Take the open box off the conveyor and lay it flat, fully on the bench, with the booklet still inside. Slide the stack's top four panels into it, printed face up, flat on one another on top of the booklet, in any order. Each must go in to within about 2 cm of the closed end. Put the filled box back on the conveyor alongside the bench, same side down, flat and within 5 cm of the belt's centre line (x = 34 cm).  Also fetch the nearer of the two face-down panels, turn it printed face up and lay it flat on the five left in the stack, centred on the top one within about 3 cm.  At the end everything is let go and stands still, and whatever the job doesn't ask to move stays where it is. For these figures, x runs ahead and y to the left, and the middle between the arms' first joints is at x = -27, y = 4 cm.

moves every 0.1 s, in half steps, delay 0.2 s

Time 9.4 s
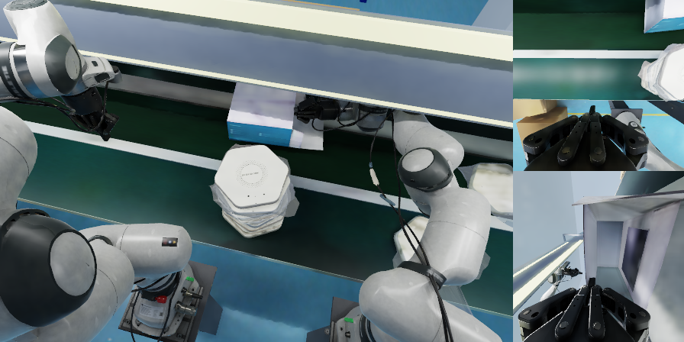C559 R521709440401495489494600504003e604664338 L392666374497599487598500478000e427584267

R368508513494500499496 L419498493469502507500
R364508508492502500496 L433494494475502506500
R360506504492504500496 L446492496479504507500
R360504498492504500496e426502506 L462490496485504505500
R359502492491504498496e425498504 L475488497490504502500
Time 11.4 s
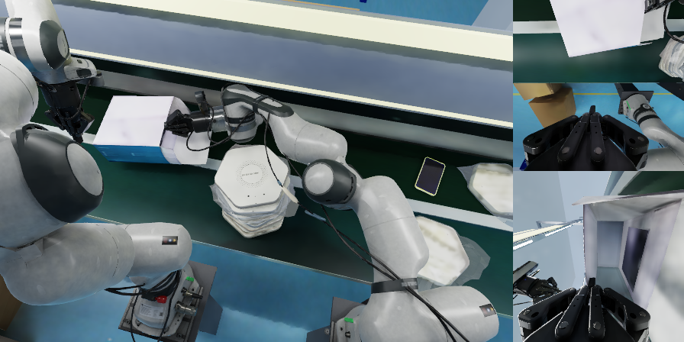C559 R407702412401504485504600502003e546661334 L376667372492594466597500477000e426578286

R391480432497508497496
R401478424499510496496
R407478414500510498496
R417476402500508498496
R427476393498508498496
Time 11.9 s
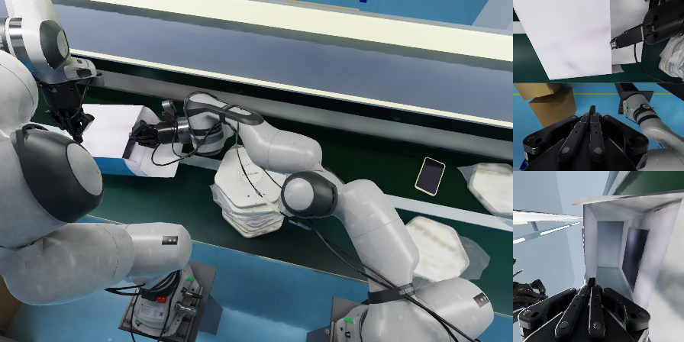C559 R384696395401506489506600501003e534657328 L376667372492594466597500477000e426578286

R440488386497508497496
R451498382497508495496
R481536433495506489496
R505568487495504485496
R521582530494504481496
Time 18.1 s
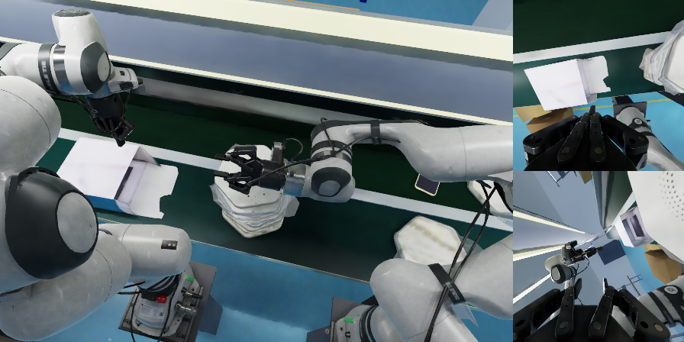C559 R477668354402490516484586451050e634619306 L407678378495599485593499463000e426581273

R654528437484496512500 L648550522531514483500
R652538448489494507500 L646550523531514483500
R650544455493492504500 L647548525531514483500
R645550470502488498500 L645548525529514483500
R641558481508486492500e473428414 L645548525529514481500
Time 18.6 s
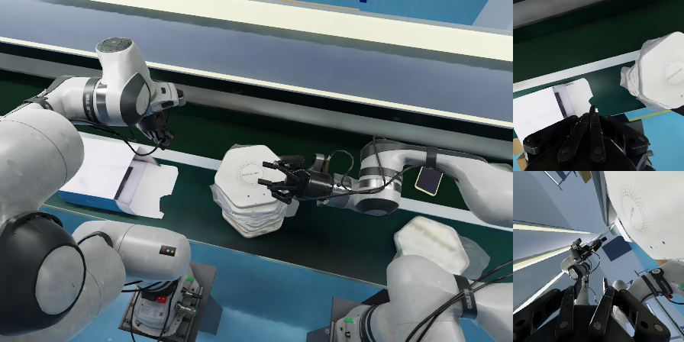C559 R507670350403482515477582447050e650622280 L435688383503600504587499451000e423584266

R630564496519482485500e463426463 L638558529523512485500
R623570512526478480500 L629568535520510487500
R606572524534476476500 L608582535509506494500
R591568533538476477500 L592594537498502498500
R571568535541474481500 L581572515494498501500
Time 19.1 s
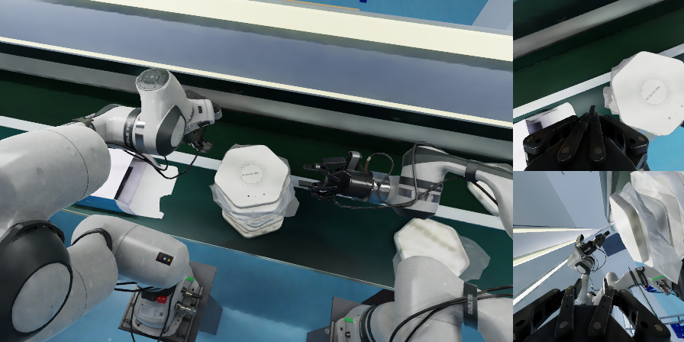C559 R534677353401484504484590460050e651619269 L460698386512597519582502442000e421583270

R558570538544474484500 L579546497494496499500
R543576536543476489500 L579516487496496499500
R530576534542478495500 L576498481499496496500
R513578524535482500500 L569492481499494496500
R503578516530486504500 L563492478499494496500
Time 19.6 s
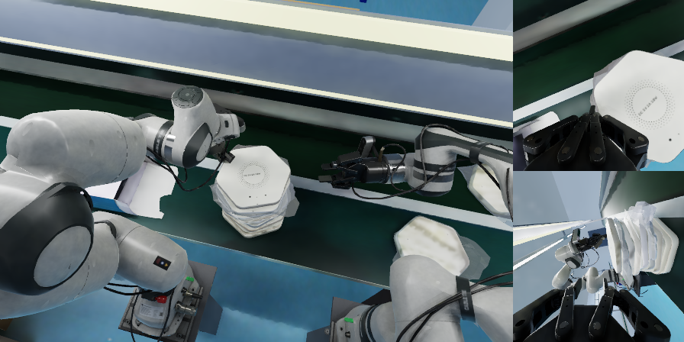C559 R546690362401498486501599484050e650622280 L473707383510598517581502441000e426579281

R493574508522490505500e504554556 L553492480499496496500
R490566502516492507500e503548549 L547494481499496496500
R491552498512494508500 L537496484497496497500
R493542495510496506500 L530496487497496497500
R495524495507498505500 L521496491497496497500
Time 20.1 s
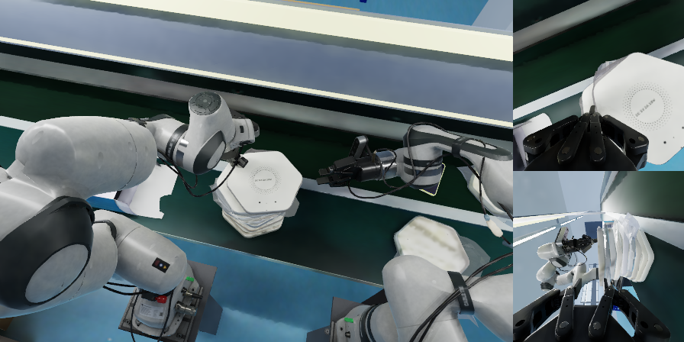C559 R546704365402502479503600496049e650630290 L482707379510598518581503442000e426579280

R498512492507498505500 L515498495497496497500
R498506492505498503500 L512498497497496497500
R500504490 L510498498497496497500
R497502488 L510498498497496497500
R497502486 L510498498497496497500
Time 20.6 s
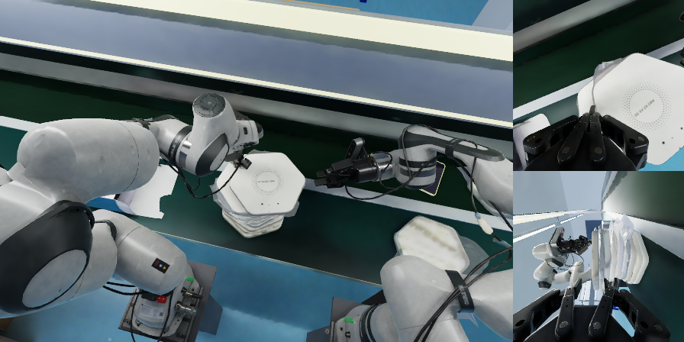C559 R546706366402502478502600498049e651633293 L483706378510598518581503442000e426580280

R497504488 L508500498
R498502490 L506500499
R499500494
R499498496
hold
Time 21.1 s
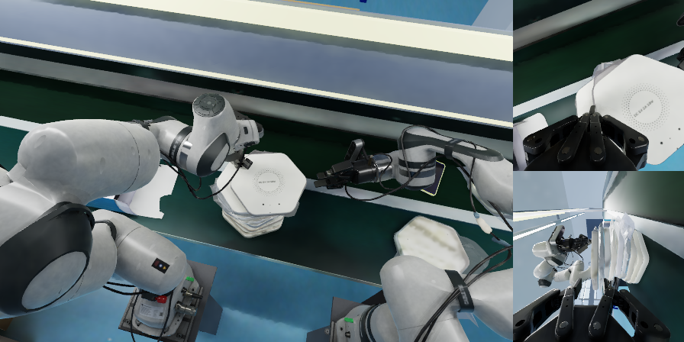C559 R546707365403501477501600500049e650633293 L484706378511598518582501443000e426580280

hold
hold
hold
hold
hold
hold
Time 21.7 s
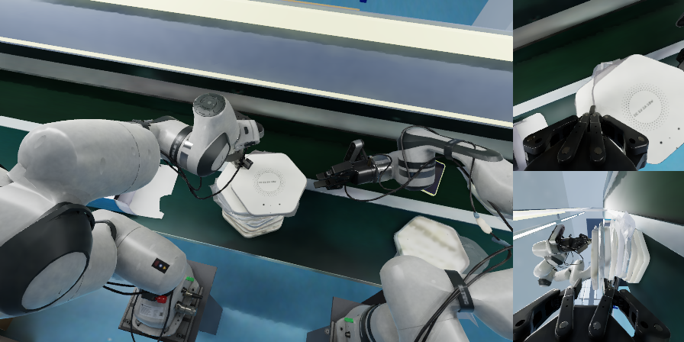C559 R545707364403500477500600500049e650633293 L485706378511598517582501443000e426580279

R472498504 L464472512
R446498506 L429446520
R426500508 L391424524498498500500
R412502511 L364412522497496503500
R422500509 L348418509493494506500
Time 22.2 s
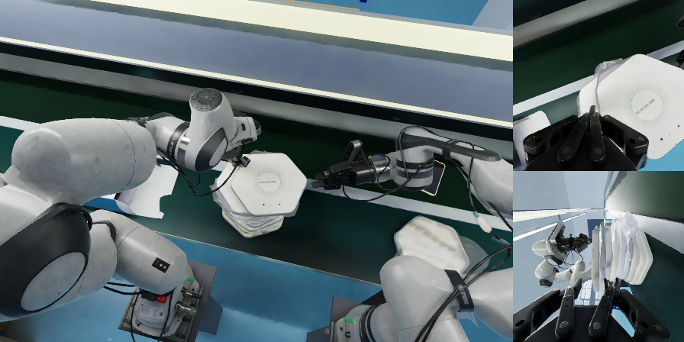C559 R541706364403499477499600499049e650633295 L479702379511598514583499444000e425581276

R436500506 L341428496490492508500
R461500509 L340440488486492511500
R480498511 L341448486484490512500
R490498512502506502500 L341450486482490512500
R493498514502506502500 L342452488481488515500
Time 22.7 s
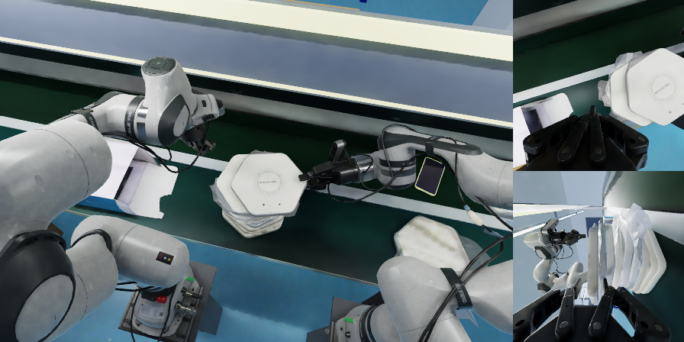C559 R531707363403501476501600499049e647633299 L452690379507600505587496451000e422584265

R492496512502506502460 L340454488481488515500
R492496512500504502460 L340454488479488515500
R494494510500504502460 L338456489479488515500
R495494507500502502465 L336458491476488513500
R485452495499506504475 L337460493474488514500
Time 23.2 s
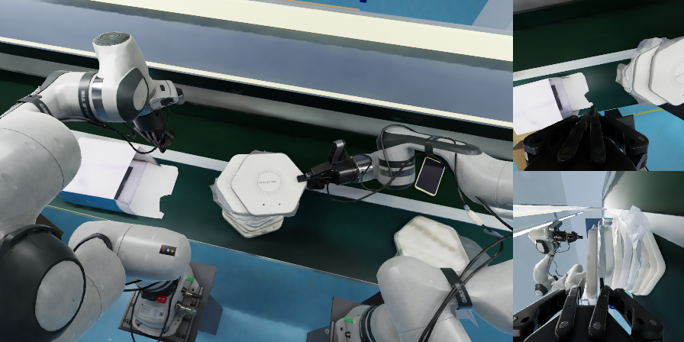C559 R530707364403501477501600500025e648633298 L425681376501600493592496461000e424584264

R475408481499510506479 L335460494474488514500
R446386459500520508479e509440428 L343462494474490514500
R427388436500526508479e512438415 L351464494476490513500
R400418420501528504490 L366468495478492513500
R384444413500528500490 L376472495480494513500
